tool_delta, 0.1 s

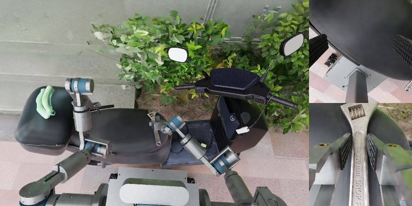R 19 1273 524, -18 86 49, 98 10 18, 24. L -343 1070 460, 0 100 1, 78 0 62, 92. Camera 1984, 2 89 46, 100 -2 0

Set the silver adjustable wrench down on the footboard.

R504502491500500500476 L500500500
